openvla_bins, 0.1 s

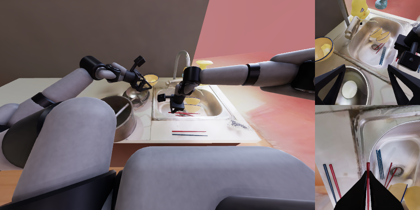R 93 40 533, -16 71 69, 7 -69 72, 5. L -61 -124 502, 72 12 68, 47 63 -62, 89. Base. Camera 459, 0 -69 -72

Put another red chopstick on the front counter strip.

131 130 125 127 128 128 0 128 128 128 128 128 128 252 128 128 128
